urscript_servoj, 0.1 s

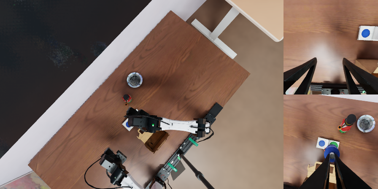R joints 37 116 115 -65 8 24, 400 16 216, 41 12 -90, 19 -98 -4, 12. L joints 5 89 78 -64 1 6, 328 284 183, 25 1 -97, -1 -100 -1, 61. Camera 358 -5 1345, 10 -9 -99, -75 -66 -1
servoj([0.6500, 2.0216, 1.9986, -1.1262, 0.1391, 0.4184]) # right
rq_move(223) # right
servoj([0.0935, 1.5555, 1.3634, -1.1225, 0.0208, 0.1122]) # left
rq_move(90) # left

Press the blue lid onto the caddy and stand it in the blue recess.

servoj([0.7104, 2.1391, 2.0633, -1.1069, 0.1651, 0.4495]) # right
rq_move(254) # right
rq_move(92) # left
